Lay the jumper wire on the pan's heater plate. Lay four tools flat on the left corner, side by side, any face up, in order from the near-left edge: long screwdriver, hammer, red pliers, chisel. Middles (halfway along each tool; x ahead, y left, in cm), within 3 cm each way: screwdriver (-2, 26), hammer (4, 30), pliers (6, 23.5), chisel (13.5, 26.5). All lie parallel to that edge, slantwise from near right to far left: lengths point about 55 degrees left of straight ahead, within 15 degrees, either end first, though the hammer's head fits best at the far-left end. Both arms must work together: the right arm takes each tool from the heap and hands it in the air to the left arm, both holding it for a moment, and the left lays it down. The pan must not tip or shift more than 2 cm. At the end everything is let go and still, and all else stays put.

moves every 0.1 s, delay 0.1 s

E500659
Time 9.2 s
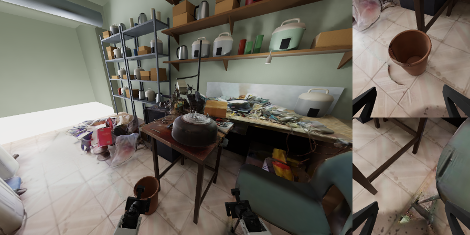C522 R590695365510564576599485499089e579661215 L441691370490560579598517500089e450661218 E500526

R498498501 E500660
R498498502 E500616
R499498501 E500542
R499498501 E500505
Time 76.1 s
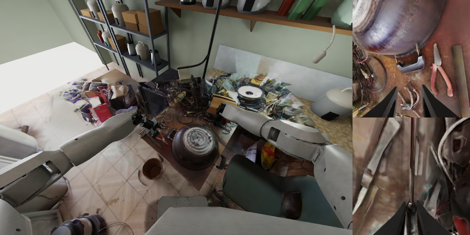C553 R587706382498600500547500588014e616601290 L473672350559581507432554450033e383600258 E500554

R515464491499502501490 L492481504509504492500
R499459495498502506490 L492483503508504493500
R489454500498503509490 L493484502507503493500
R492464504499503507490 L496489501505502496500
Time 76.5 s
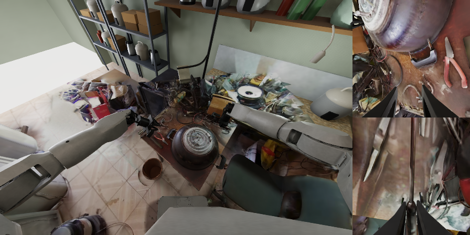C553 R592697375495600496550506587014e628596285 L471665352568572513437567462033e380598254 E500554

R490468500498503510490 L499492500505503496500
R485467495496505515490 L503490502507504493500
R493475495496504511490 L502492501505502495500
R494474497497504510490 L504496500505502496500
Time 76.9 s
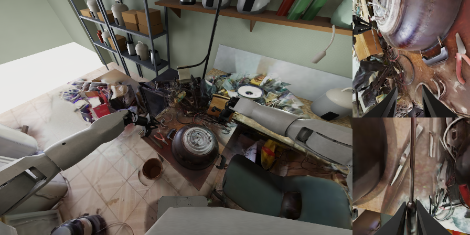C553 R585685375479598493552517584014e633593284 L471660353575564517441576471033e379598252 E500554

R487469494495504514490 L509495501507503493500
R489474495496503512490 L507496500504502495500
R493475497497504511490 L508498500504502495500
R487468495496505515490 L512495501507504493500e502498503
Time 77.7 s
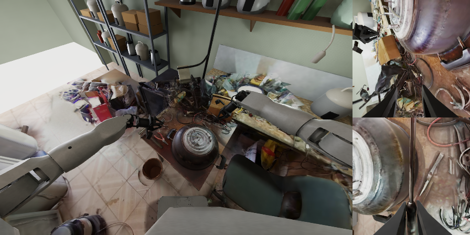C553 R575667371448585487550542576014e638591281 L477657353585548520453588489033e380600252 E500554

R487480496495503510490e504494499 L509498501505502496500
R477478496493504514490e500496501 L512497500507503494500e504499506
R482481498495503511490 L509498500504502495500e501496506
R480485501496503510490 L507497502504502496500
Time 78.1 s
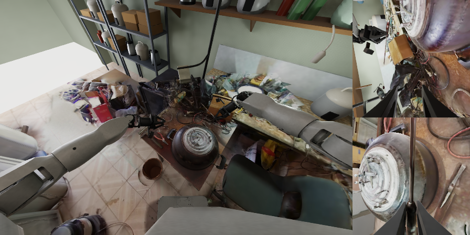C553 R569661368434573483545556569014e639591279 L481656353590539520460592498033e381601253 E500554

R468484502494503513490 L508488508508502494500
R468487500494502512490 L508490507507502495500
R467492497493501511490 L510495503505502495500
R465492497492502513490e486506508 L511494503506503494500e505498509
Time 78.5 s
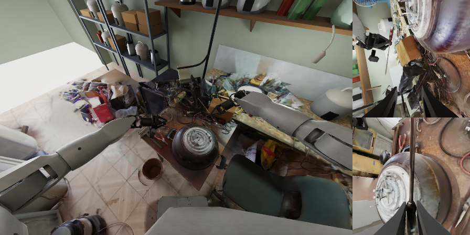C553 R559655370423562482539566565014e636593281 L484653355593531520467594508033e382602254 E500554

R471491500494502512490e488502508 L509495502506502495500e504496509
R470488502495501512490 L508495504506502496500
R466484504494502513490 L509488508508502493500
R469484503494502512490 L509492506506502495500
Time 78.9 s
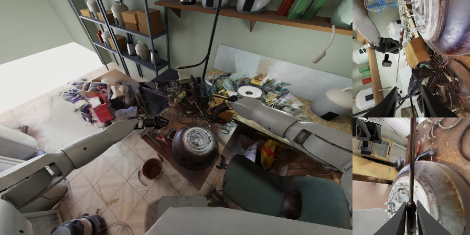C553 R547655368414547479529577556014e630597283 L488653354596521518476596516033e384603257 E500554

R468488499493502512490 L511493503506503495500
R464489498492502514490 L511492503507503493500
R471493498493502512490e486505505 L509494504506502495500
R468491498494501512490e485504507 L513496504505502496500e508501509
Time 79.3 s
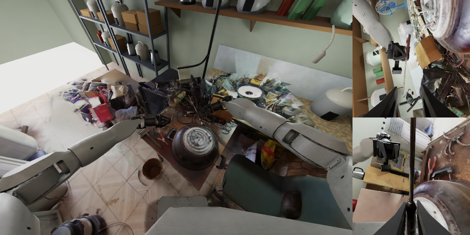C553 R534651369407530479517586548014e624602285 L492650355598512515485595526033e388605259 E500554

R469488501494502512490 L516495504505502496500
R472482506495503512490 L515494505504501497500
R474486502495502511490 L517495503502501498500
R478490500496501509490 L516497503
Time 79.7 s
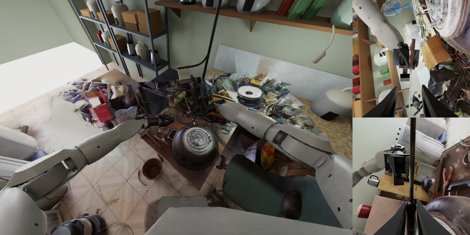C553 R525649369403516480507591542014e618605286 L497650356599507514489594531033e391607262 E500554

R482494499496501507490e491499505 L514497504501500499500
R486493500496501506490e494495506 L513497504
R490492502498500505490 L510497504
R493485507500501505490 L507497503
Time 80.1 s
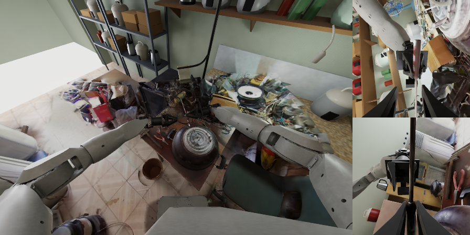C553 R516651367402506480499594535014e614608287 L503649357599505513491594532033e394609264 E500554

R493484506500501505490 L506497503
R493488503499501504490 L506498503
R492490502498501504490e498493506 L507497503
R492490502498501505490e497491507 L508497503
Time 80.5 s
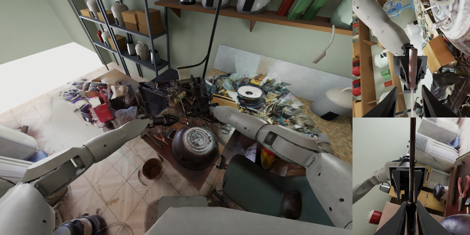C553 R514648368402502481495594535014e612608288 L505650357599505513491594532033e395609264 E500554

R495492502 L505497503
R498487506 L502497503
R500486506 L500497503
R501488505 L500496503
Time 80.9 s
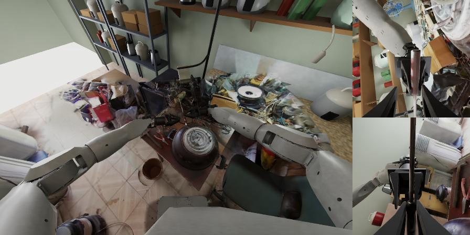C553 R512649367402499482493594532014e611607289 L507650357599505513491594532033e396610265 E500554

R501489504 L500496502
R501490503 L500497501e502502498
R500491503 L500498501e502502498
R500494502
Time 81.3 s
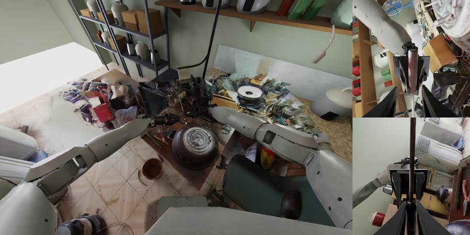C553 R512647368402498482492594533014e611607289 L506649358599505514491594533033e396610265 E500554

R501497501 L501501497
R500498500
hold
hold
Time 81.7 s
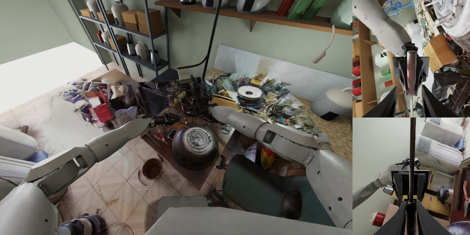C553 R512646369402497482492594533014e611606289 L507649359599505514491594533033e397610265 E500554

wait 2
L500498501
L500498501
L500498500
hold
R500498499
L505499501
L510500501
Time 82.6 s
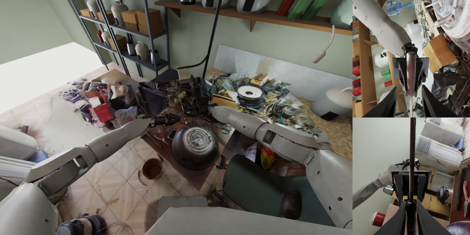C553 R512646369402498482492594533014e611606289 L507649358599505513491594532033e397611265 E500554

L520500501
L526500501
Re502490506 L523499501
Re502489506 L518498501
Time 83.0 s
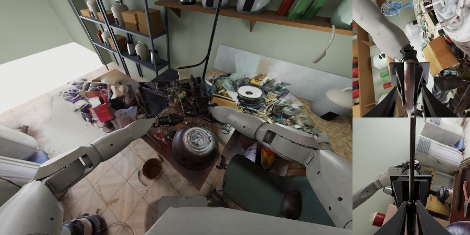C553 R512646369402497483491594533014e611606289 L514650358599506513490594532033e400613267 E500554

R500496502 L509498502499500499467
R500494503 L503498502499500500467
L499498501500500500481
R500502499 L499498501500500500485
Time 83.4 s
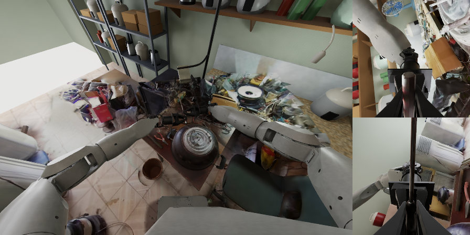C553 R511646369402497482491594533014e611604290 L518650359599505513491594532015e403614268 E500554

R500499500 L499498501500500500485
L499498501500500500485
L499498501
L499498501
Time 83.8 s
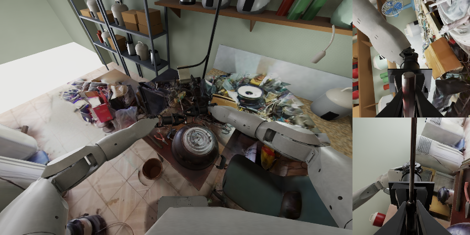C553 R511646369402497482491594533014e611604291 L518650359599505513491594532015e403614268 E500554

L500498500
hold
R500498500500500500517
R500498500500500500517 L500498500
R500499500500499500514
L500497500
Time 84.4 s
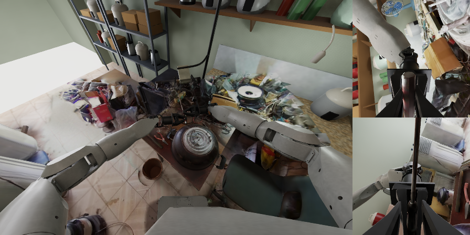C553 R511645369402496482491594533028e611604291 L518650359599505513491594532015e403614268 E500554

L500498500
L501498500
L501498500
R503500500 L498498499
R505500501 L496498499
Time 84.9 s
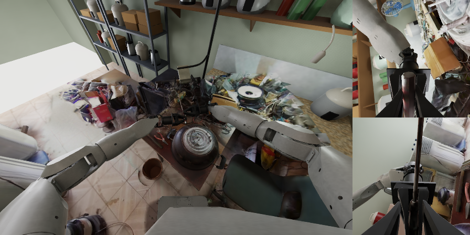C553 R512645369402496482491594533029e612604291 L518650359599505513491594532015e403614268 E500554

R515500503500501498500 L487499495499499501490
R524499505501501497500e513486502 L479501491498498502490
R535501506502502494500e522481499 L474505485494495505490
R541499510504504491500 L473510482491493508490
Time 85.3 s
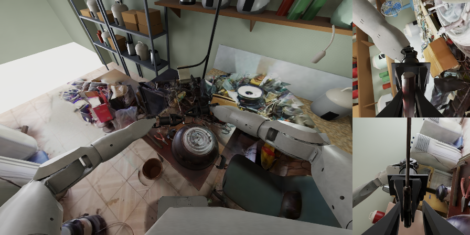C553 R517648369402501482495594533029e614602291 L513650357599508515488595530015e399612265 E500554

R529496508503503493500 L483506484494496505490
R527499504503503492500 L486506483492495507490
R530505501504503488500 L486509481489491510490
R535505499505503486500 L486504474489491510490
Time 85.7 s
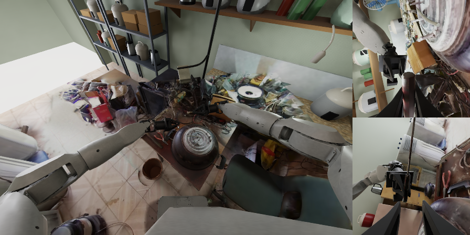C553 R529649372402512487506593537029e622597289 L505655352596521521476595518015e391609259 E500554

R542505502505505485500 L480510475488490512490
R544504504505505485500 L479512476487490512490
R541504502505504485500 L482509476488490511490
R538504501505504486500 L483508475488491511490
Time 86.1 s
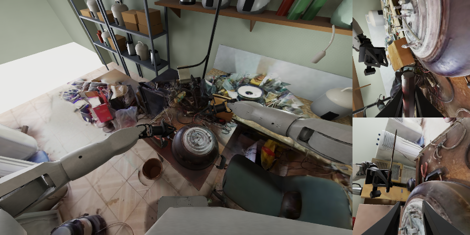C553 R544653373407536495531585543029e634590284 L498659342586542530457590494015e381603250 E500554

R537504501505504486500 L483509475488491511490
R537505501504504486500 L484510476488490512490
R539505501504504485500 L483511477488490512490
R531508502505504485500 L488516478487491511490
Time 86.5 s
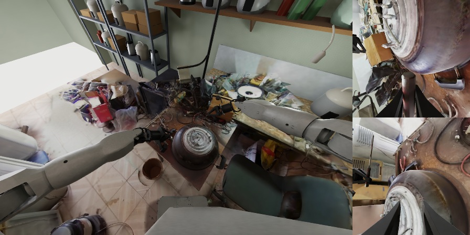C553 R559657373417555503550573546029e642585280 L491662334572561533446579472015e376599245 E500554

R523511503505503486500 L490521481487491511490e501504494
R511517504504502486500 L493526485488490512490e507511498
R503521504503502485500 L500530484488490511490
R496522504503501486500 L504529486488491510490
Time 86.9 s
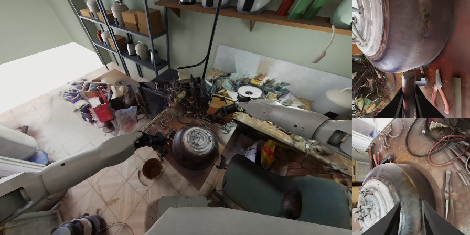C553 R570664376432572512568557546029e646583277 L485673328554579530438561451015e376600243 E500554

R493522504504501486500 L502529487487491510490
R494524504504501485500 L499530489487490511490
R495524504503501486500 L499531490488490511490
R495524504503501486500 L501530490488491511490
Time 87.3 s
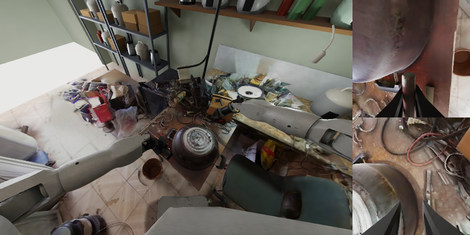C553 R570672380450585519580537547029e642585280 L484685323537591521439541432015e382606246 E500554

R494526503503501486500 L501529490488491511490
R495530502501501487500 L502528493491493508490
R495531502500500488500 L502527496494495506490
R495520500499500493500 L501517497496497503490
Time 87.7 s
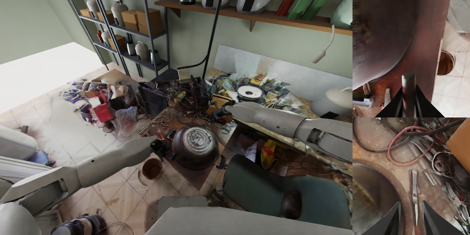C553 R570683382469592524587518546029e637588283 L483698319522597510443522421015e388612250 E500554

R493516499498499497500e486511504 L501512497
R495517499497499497500 L502511497
R498519500497500497500 L500512499
R496516498497500498500 L500511496
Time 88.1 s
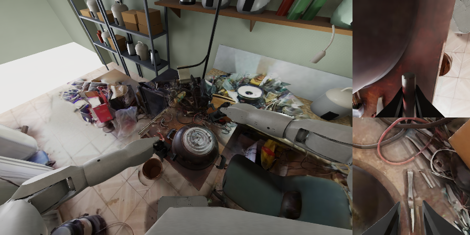C553 R569690383475594522588512546029e631592286 L483703319520597509444519419015e391615251 E500554

R493513498497499499500 L502508497
R495508498 L502505497
R497506499 L502504497
R497506499498500499500 L501505497
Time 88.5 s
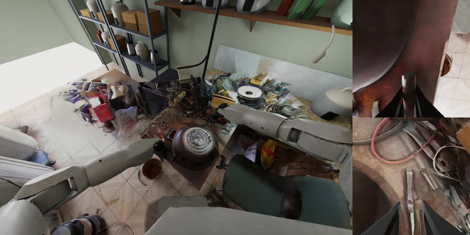C553 R568694383477595519588512546029e627594288 L483706320520597509444519419015e392616251 E500554

R497509498 L501505497
R495509498498499500500 L501506496
R495508497 L501505496
R498504498 L501503497
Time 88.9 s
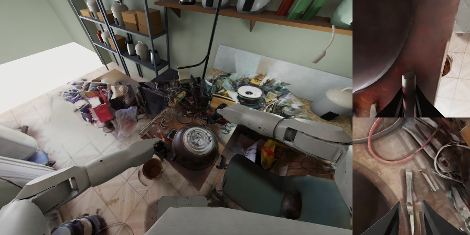C553 R568696383478596517588512545029e625595288 L483707320520597509444519419015e392616251 E500554

R498502499 L501501497
R498501499 L501500498
R498501498 L501500497
R497500498 L501500498
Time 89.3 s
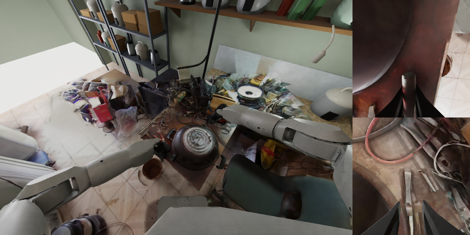C553 R568697383479596517588512545029e625595289 L483708319520598509444519419015e393616251 E500554

R497500498
R497500498
R498500499
hold
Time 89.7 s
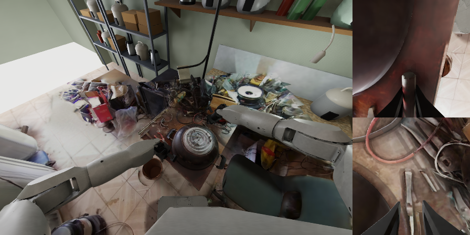C553 R568698383478596517588512546029e625595289 L483708319521598508444519419015e393617251 E500554

hold
hold
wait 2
R500501500500499499500
R499504500 L500499500
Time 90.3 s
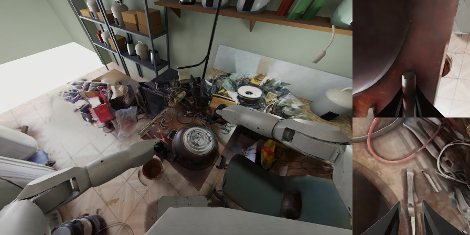C553 R568698383478596517588512546029e624596289 L483708319520598508444519419015e393617251 E500554

R496510500499497500500 L500500500500500501514
R493514500499496500500 L500500500500500501507
R494517500 L501499500500500500505
R493516501500498500500e486514499
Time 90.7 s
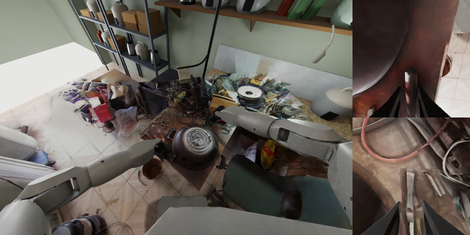C553 R567703382478597515586512549029e621597290 L483708319520598508444519419022e393617251 E500554

R496515500e487515497 L499498500500500500511
R498516497 L499498500500500500511
R499512497 L498489499500500500507
R499506500 L497481497
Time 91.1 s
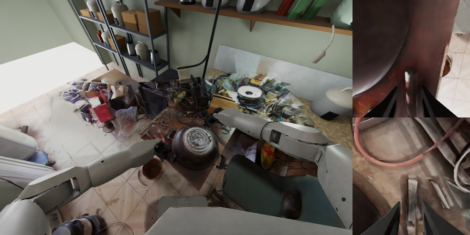C553 R565709383478596515586512550029e616602290 L484708319520598508444518419032e393616251 E500554

R499501501500500500471 L495469498501501499500
R500499501500500500471 L491463502503501498500
R500499500500500500485 L492472506503500499500
R500498501500500500488 L491477512505502497500
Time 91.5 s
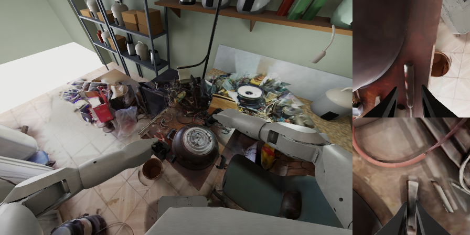C553 R565711383478597514585512551012e615603290 L482699317522597509443520421032e388613249 E500554

R500499501500500500488 L491476517507504495500
R500499501500500500488e500503497 L491472520509507493500
Re500503497 L487471526510507493500
R501499497 L486472529511506492500
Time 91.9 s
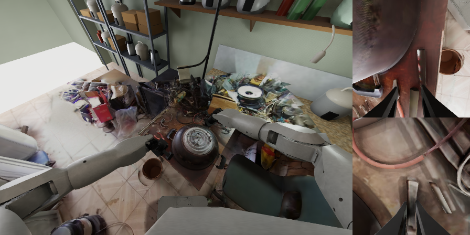C553 R565710383478596515585511551012e615603290 L480690323531594516439533428032e383608248 E500554

R501495499 L487473527510506492500
R502483502 L488475524510507493500
R501472503 L488475526510507493500
R506460502500501504490 L487474527510506493500
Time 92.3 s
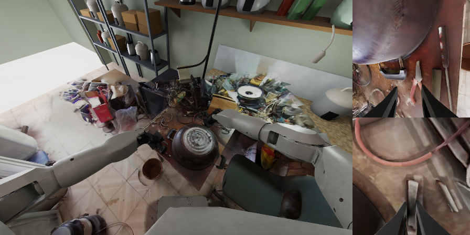C553 R563710381478597512585513551012e617603289 L477680333544586526438550440032e378602246 E500554

R511449506501501507490 L486474527510506493500
R515444504500501513490 L487474526511506493500
R515447498499501516490 L487474526511506492500
R515453493499501516490 L489476523509506493500
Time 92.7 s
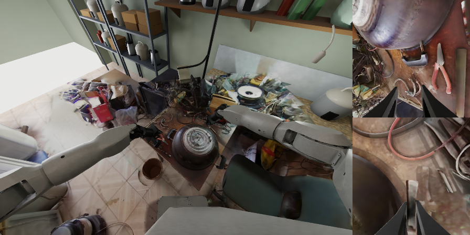C553 R564694379465593510582526551012e627597286 L473671343557575533440565454032e376598246 E500554

R514458492499501516490 L489479521508506494500
R510467495499501512490 L493483516507504496500e500499499
R509466496500501512490e520481491 L499486511507504496500e501501498
R508460495500500514490e522479490 L504488507507505494500
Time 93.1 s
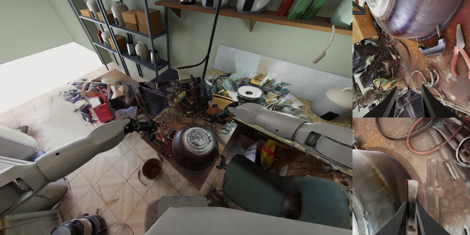C553 R569682374447584508576543548012e638591280 L470662352565566538443575468032e375596246 E500554

R505460499500500512490 L505496501504505495500
R510461500500501512490 L508496500505504495500
R507459495499500516490 L515493500508506493500
R505468496499500512490 L512495498506505495500
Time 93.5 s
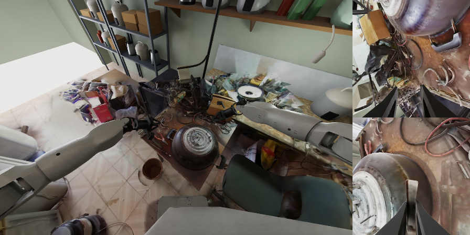C553 R569669371431573505566559548012e644586277 L472658354572556540447582479032e375597245 E500554

R498474499499500512490 L513496498506504495500
R485472498498500517490 L516493499508506493500
R471475500498499519490 L517493499508507493500
R466483501497498517490 L519494499508507493500
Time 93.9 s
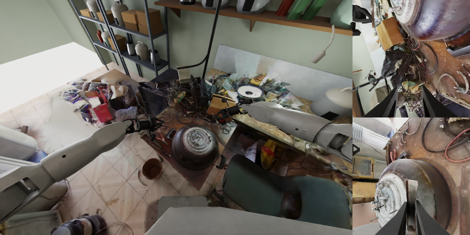C553 R567658370418557503552572546012e647586274 L478656354580545539454588493032e377599246 E500554

R472493500497498511490 L513495499506504495500
R470492499498498512490 L512496499505504495500
R467487501497499516490e484508511 L515494498507505494500
R475488503498500513490e487505510 L511496500506504495500
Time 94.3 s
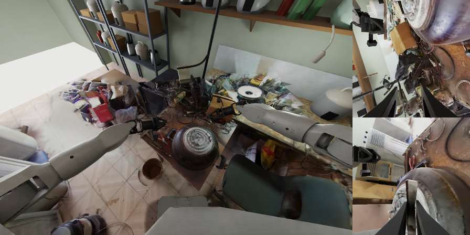C553 R555655369408540499536583543012e642590277 L484654354586534537461592506032e379602247 E500554

R471490502498498512490 L513495499506505495500
R466487502498498515490 L515493499507506494500
R472486504499499512490 L512495500505504495500
R469488500498498513490 L514494499505504495500
